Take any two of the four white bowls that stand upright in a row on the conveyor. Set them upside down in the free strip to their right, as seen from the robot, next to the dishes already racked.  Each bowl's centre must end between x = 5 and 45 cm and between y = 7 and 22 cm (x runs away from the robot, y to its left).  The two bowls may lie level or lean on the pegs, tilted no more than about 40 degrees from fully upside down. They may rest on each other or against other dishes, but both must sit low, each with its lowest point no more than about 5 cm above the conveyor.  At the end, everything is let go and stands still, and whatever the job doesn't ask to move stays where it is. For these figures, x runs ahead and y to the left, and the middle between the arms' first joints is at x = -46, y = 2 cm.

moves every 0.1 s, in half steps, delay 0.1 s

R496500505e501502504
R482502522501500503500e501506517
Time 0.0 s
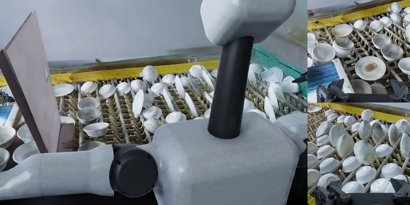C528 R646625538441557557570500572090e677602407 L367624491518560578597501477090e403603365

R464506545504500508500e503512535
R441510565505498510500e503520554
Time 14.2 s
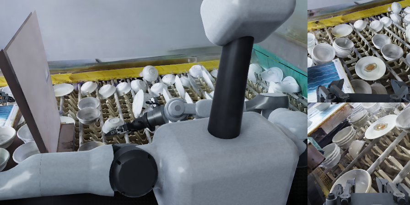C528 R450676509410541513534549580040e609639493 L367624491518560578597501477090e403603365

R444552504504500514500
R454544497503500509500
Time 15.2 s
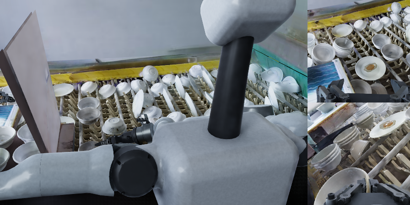C528 R439687508407534513530550581008e600647492 L367624491518560578597501477090e403603365

R501500503502500501493
R501500503500500500493
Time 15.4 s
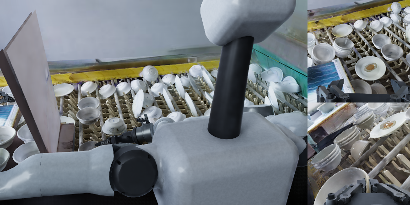C528 R439687508407533513529550582008e600647492 L367624491518560578597501477090e403603365

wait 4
R514474509511498497493
R529448514523496495493
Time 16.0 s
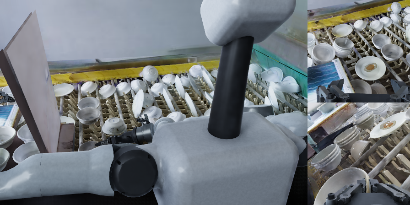C528 R440686508407534513530548583008e602646492 L367624491518560578597501477090e403603365

R545412530544494494493
R554394539561492493493
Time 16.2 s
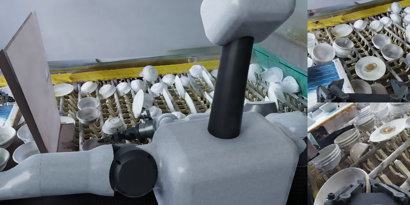C528 R444679511408535516529534590008e606640493 L367624491518560578597501477090e403603365

R553402543567492489493
R549420542568492485493
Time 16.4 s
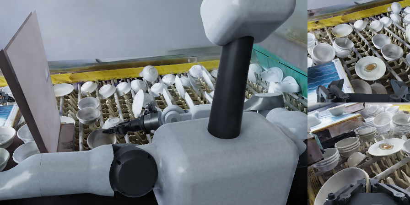C528 R450670516409534522527510596008e610633495 L367624491518560578597501477090e403603365

R542432537568492485493
R540442537569494483493
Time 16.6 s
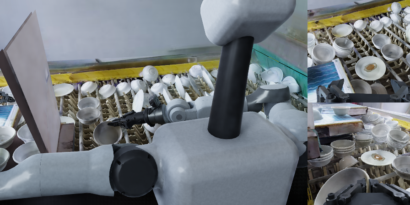C528 R455664520410533528524484596008e613625495 L367624491518560578597501477090e403603365

R536456531568494478493
R532462525566494478493
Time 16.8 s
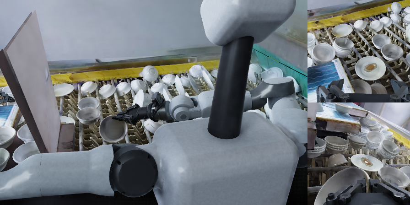C528 R459660524412533534519459589008e615619496 L367624491518560578597501477090e403603365

R528468524565494475493
R526478523564494473493
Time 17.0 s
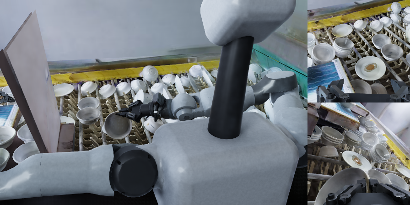C528 R462657527414532541513437577008e616613496 L367624491518560578597501477090e403603365

R522484522564492473493
R519492519563490470493
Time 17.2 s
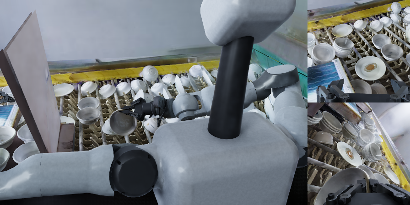C528 R465656531417531546504420560008e616608496 L367624491518560578597501477090e403603365

R516506520561490468493
R516514522562490466493
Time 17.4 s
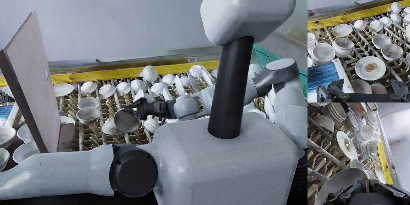C528 R467656533419529550492409541008e614602496 L367624491518560578597501477090e403603365

R516528522562486466493e458434499
R515536524561484468493e450436498
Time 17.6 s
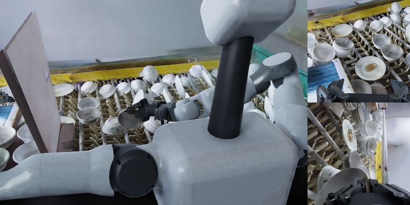C528 R469659536420528553479404519008e611596496 L367624491518560578597501477090e403603365

R515542524551486473493
R511542518539488477493
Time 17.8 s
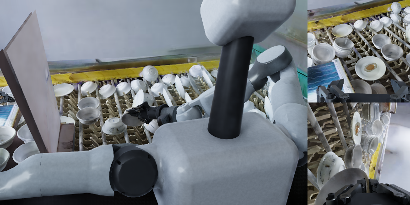C528 R471663538420525554469405499008e607592496 L367624491518560578597501477090e403603365

R506534515528490484493
R503526511523490489493
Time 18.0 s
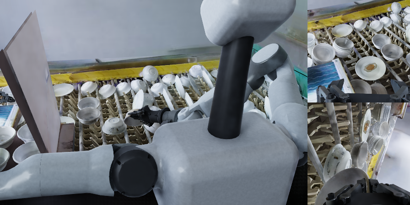C528 R472667540420525554463408488008e604591496 L367624491518560578597501477090e403603365

R500514506513494494493
hold
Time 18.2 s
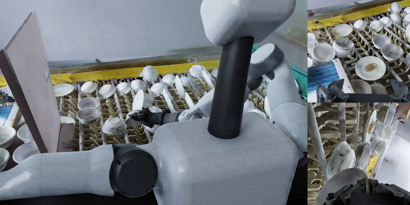C528 R473669541419524554461410482008e602591496 L367624491518560578597501477090e403603365

R495496496
R497494497
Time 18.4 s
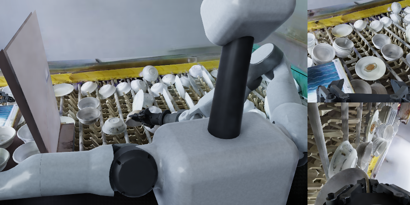C528 R473669541419524554461410482008e602591496 L367624491518560578597501477090e403603365

R498496499
R498496499
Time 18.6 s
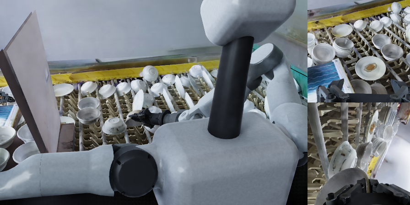C528 R472669541419524553461410482008e602591496 L367624491518560578597501477090e403603365

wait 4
R498516499497502503493
R498532499494502506493
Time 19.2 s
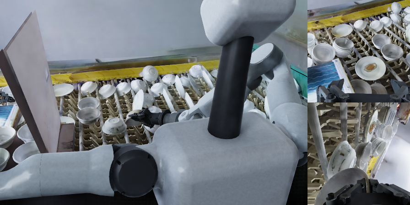C528 R472669541419523554462409482008e602592497 L367624491518560578597501477090e403603365

R501544498492502504493
R503544499
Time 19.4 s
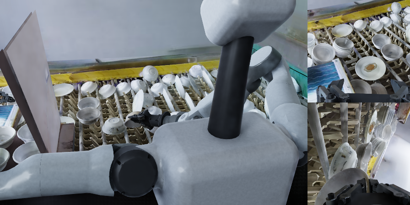C528 R472673541419523553464408484008e601595497 L367624491518560578597501477090e403603365

R500532500
R500528500e484508503
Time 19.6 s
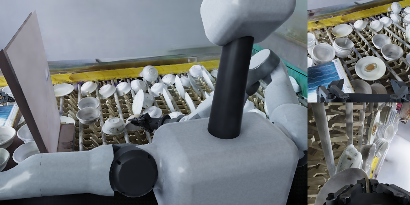C528 R472676541419523553464408485008e600597498 L367624491518560578597501477090e403603365

R502520501e485502501
R501516498
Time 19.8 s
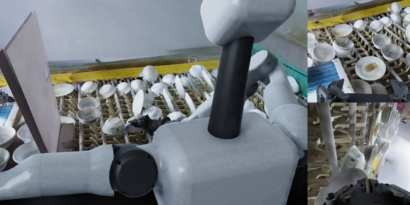C528 R472678541419523553464408485008e599597498 L367624491518560578597501477090e403603365

R501510496499500497514
R504510495496500494505
